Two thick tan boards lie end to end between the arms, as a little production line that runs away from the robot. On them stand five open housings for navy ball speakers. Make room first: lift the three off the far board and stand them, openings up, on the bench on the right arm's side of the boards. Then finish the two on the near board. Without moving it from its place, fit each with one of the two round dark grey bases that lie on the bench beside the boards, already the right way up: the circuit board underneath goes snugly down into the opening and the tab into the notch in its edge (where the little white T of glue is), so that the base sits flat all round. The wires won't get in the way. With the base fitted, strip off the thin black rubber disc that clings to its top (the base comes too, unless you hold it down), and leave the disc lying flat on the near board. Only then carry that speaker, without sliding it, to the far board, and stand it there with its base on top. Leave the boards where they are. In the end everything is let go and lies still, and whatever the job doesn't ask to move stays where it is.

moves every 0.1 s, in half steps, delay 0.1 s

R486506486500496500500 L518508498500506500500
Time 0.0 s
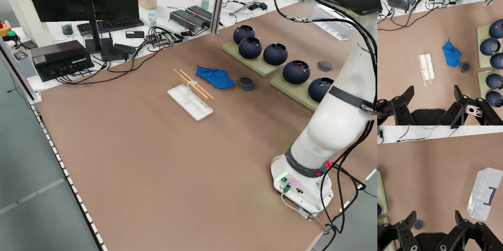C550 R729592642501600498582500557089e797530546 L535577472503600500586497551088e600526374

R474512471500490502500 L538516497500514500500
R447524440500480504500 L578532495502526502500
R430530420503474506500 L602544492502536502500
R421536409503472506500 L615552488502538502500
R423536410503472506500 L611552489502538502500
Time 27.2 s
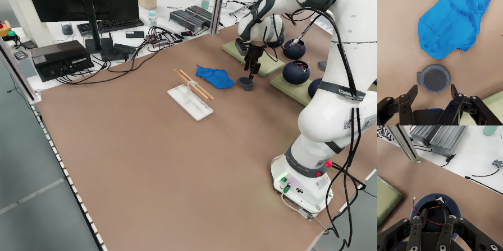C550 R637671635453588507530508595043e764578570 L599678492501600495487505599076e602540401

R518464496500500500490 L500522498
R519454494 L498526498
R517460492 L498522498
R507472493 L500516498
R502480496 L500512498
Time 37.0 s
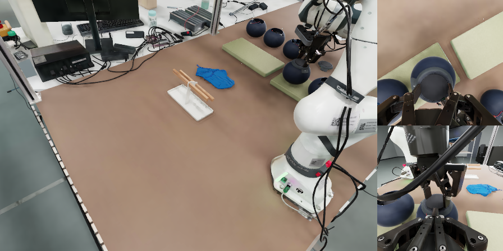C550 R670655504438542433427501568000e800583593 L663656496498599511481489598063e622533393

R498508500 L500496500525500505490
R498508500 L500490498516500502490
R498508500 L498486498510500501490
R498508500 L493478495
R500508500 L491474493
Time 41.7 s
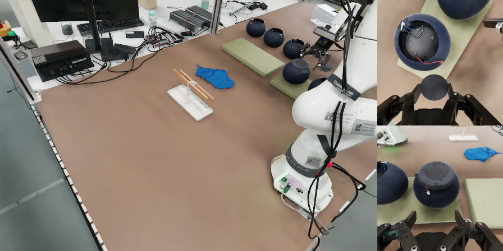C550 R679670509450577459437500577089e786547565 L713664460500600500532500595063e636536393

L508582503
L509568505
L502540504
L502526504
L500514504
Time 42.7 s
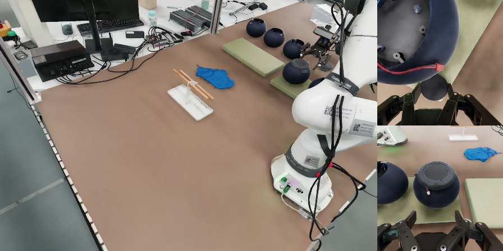C550 R679670509450577459437500577089e786547565 L715683460500600500533500595063e640544403

L500504502500500500514
L500504502500500500505
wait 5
L500492500
L500482500
L498450500504510498500
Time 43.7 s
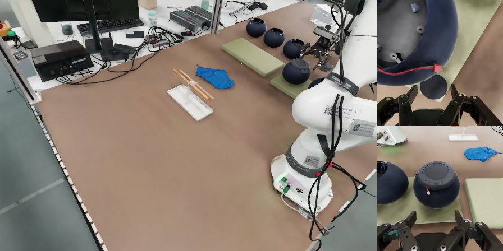C550 R679670509450577459437500577089e786547565 L715683460500600500533500595076e640544403

L494424497504520498500
L482406498507532493500
L480406498509542491500
L468414502513552488500
L460418503515558490500
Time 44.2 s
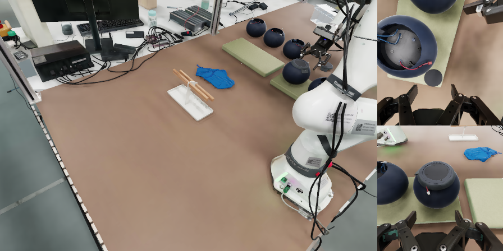C550 R679670509450577459437500577089e786547565 L713662462507600507559490580076e633534391

L445430509519558490500
L439446511519554492500
L456474505511534495500
L459488507512532497500
L468494506510528497500
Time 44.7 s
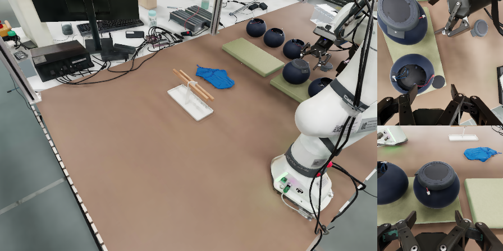C550 R679670509450577459437500577089e786547565 L701648466519597516587476543076e628525374

L447492510514528496500
L462492504512528499500
L453500512516530496512
L459508509512528499512
L449512512514528498509
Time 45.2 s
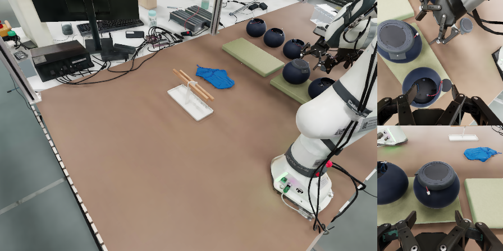C550 R679670509450577459437500577089e786547565 L690646469526594522594470514084e628523367

L461506509514528500500
L453510512518530498500
L459516507516526500500
L455518511516526500500
L461518511516528500500
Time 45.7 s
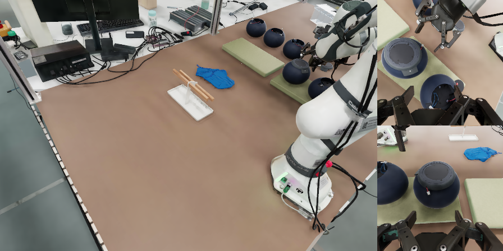C550 R679670509450577459437500577089e786547565 L678649473532590528594471485088e627523367

L459520513518528498500
L461522511518526500500
L459524513518526502500
L461522513518526502500
L459526515518528500500
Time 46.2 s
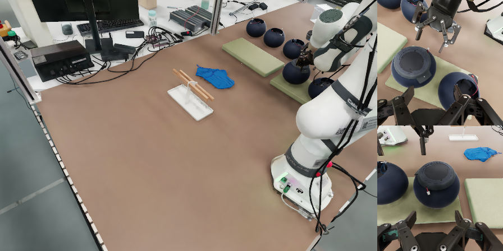C550 R679670509450577459437500577089e786547565 L668655476539586533587477456088e625524372

L465524512518524502500
L459528515520526502500
L467524512518522502500
L458536517518524500500
L471524513514516500500
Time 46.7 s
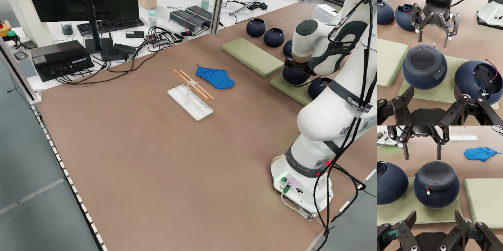C550 R679670509450577459437500577089e786547565 L657662479545581537574489434088e619527380

L460536517518518500500
L467528514519520504500
L467530514514514500500
L485512510506508499500
hold
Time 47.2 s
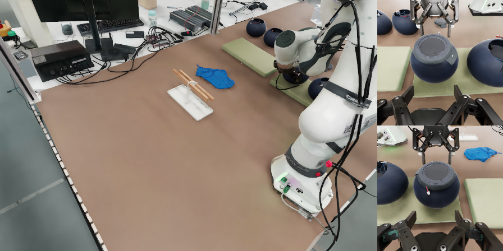C550 R679670509450577459437500577089e786547565 L648670483550577540563500423088e613530388

L504496498
L502498498
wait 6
R498504498 L502504502
R496510497 L504510503
R489522491 L509522507
R482530488 L514532512
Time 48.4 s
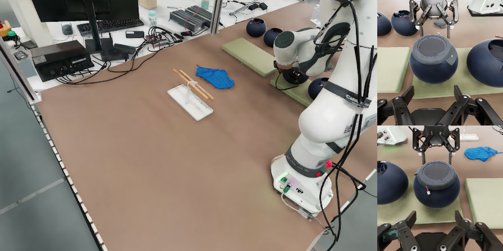C550 R678671508451577459436500577089e785548565 L649670483551576540563499422088e612531390

R480534486 L514534516
R480532488 L512532517
R483524490 L510522515
R483516490 L512518513
R485508492 L512508513
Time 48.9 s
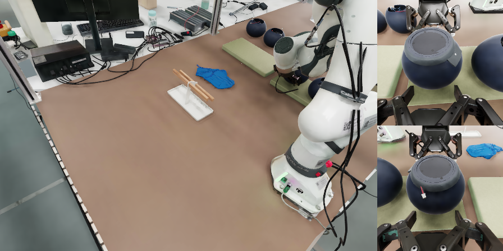C550 R674678505451577459436501577089e777554565 L653677486551576540563499422088e610536397

R487504491 L509506511
R489502491 L507504511
R489502491 L509504509
R491502493 L509502509
R493498493 L509498507
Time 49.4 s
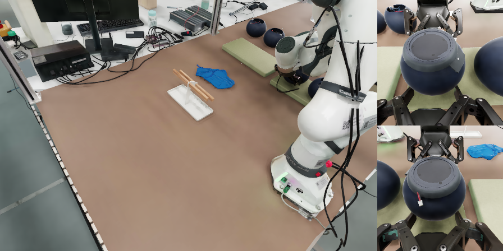C550 R672678504451577459436500577089e775554563 L654678488550577540563500422089e610537399

R493488493 L509488507
R493478493 L509480507
R493470493 L509470505
R495468493 L511468505
R495474493 L511476505
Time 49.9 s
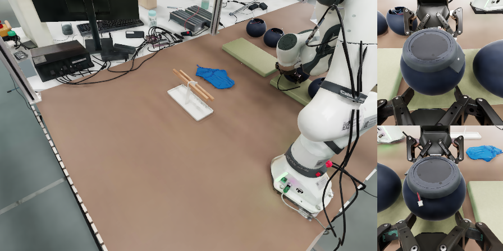C550 R672675504451577460436500577089e776552562 L654674488549577540563500423089e611535397

R495482493 L511482507
R495490493 L511490505
R493492493 L511494505
R493494493 L511494505
R493494493 L511494507
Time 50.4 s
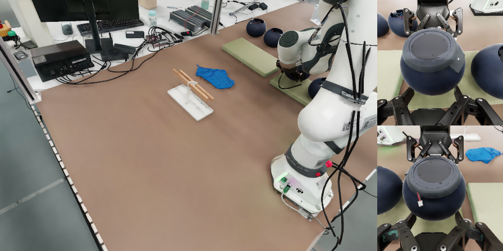C550 R672673504451577459436500577089e778550561 L654672488549577540563500423089e612534395

R493494493 L511494507
R493494493 L511494507
R493494493 L511494507
R493494493 L511494507
R493494493 L511494507
R493494493 L511494507
R493494493 L511494507
R493494493 L511494507
R493494493 L511494507
R485494506 L502494518
R476492517 L494494531
R457492543 L473492558
R445492561 L461494575
R438492570 L454496584
R438494568 L455498582
